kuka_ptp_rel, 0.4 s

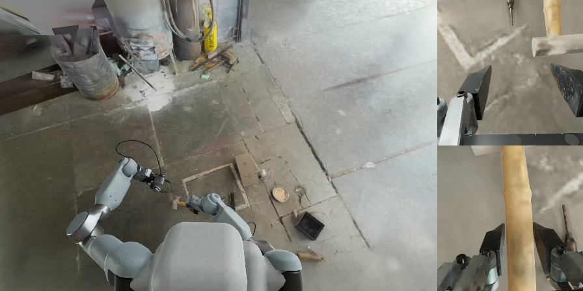R joints -57 86 -15 80 -33 -41 -45, 314 149 72, 11 45 -88, 97 -25 0, 29. L joints 32 -38 19 -63 -4 -18 73, 408 287 160, -11 -55 -83, -98 19 0, 59. Camera 51 -34 1462, 44 2 -90, 2 -100 -1

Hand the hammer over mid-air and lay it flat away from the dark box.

R: PTP_REL {A1 1.84, A2 -2.67, A3 2.23, A4 2.67, A5 -0.84, A6 0.06, A7 -5.54}
R: GRIP(14.0)
L: PTP_REL {A1 -0.94, A2 -1.29, A3 4.87, A4 -5.01, A5 -0.30, A6 6.00, A7 -4.48}
L: GRIP(58.1)
